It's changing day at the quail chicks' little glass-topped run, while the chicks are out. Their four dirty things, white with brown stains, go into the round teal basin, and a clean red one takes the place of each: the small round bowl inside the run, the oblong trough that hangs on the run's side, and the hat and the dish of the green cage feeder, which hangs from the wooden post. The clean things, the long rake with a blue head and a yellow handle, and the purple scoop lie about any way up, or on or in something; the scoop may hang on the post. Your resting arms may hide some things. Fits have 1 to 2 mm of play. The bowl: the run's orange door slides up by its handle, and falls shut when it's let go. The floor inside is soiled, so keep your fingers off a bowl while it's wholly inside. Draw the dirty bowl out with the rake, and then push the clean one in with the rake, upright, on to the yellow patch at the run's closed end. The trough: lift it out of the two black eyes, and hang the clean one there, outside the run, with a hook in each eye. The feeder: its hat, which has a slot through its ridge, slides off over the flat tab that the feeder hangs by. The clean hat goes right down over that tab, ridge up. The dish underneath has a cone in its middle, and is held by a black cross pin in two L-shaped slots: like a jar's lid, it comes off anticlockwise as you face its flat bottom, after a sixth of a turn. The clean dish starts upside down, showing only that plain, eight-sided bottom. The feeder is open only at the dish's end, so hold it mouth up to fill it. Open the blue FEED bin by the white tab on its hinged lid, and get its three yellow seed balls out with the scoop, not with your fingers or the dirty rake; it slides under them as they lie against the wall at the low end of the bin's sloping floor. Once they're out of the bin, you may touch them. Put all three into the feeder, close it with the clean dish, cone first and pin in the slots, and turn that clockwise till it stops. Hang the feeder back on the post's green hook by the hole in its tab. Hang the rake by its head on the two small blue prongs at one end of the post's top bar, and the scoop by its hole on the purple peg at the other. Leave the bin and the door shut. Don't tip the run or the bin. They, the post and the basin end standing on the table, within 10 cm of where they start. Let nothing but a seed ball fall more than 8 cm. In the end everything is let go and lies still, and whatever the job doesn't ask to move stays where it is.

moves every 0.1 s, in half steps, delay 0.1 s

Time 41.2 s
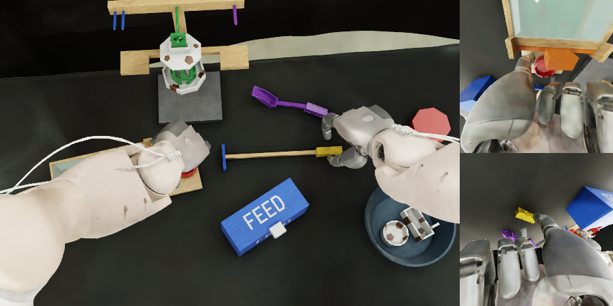C571 R556756339478598500507502400029e604648275 L483754332477597512548500588060e445642271

R496522500
R498512500500500502488
R498506500500500502488
R500502500500500500481
R500500500500500500485
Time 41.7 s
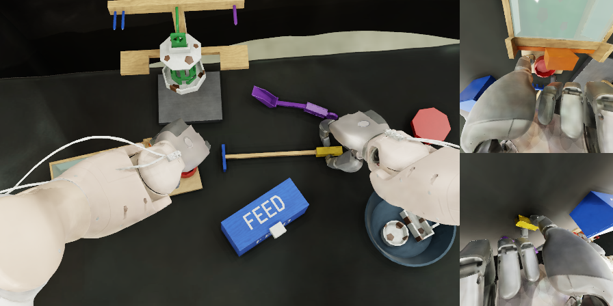C571 R555759339477597500507501400013e602651276 L483754332477597512548500588060e445642271

R500500500500500500492
R500500500500500500492
R500500500500500500492
R500484500
R500468500
R502464502
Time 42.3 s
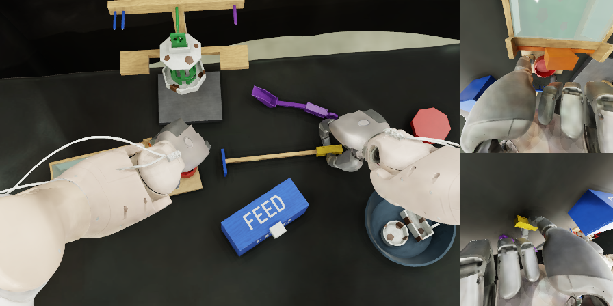C571 R555756339477597500507501400010e603649276 L483754332477597512548500588060e445642271

R502468502
R502482502
R502496500
hold
hold
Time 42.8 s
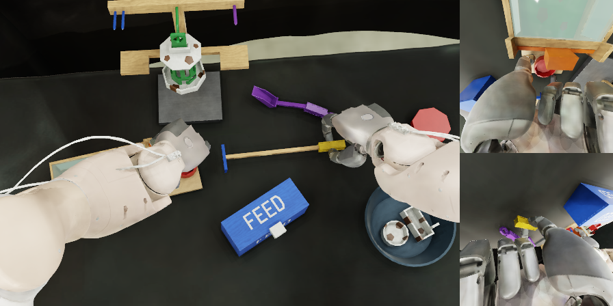C571 R555752339477597500507501400010e604645275 L483754332477597512548500588060e444640270

hold
L502480498
L506462496502500498500
R489494507500496494493 L504446496502496496500
R481488515501494488493 L505436492500492496500
R466480525502492480493 L486444495501472490500
R455474531500488474493 L470458498499454482500
